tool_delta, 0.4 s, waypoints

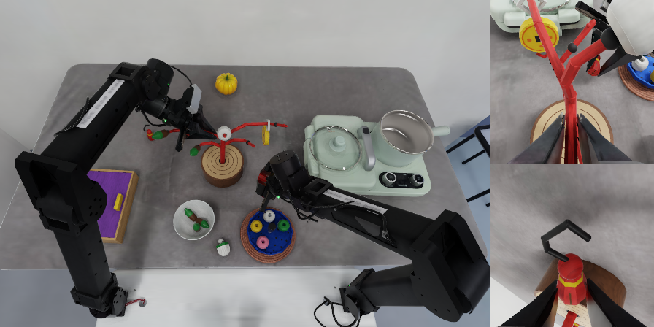R 74 699 323, -36 76 54, -40 40 -83, 22. L -64 573 384, 77 64 -8, -10 0 -100, 8. Camera 770, 4 89 46, 100 -4 0

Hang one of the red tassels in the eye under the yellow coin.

R485501487512503462489 L492501504500495499492
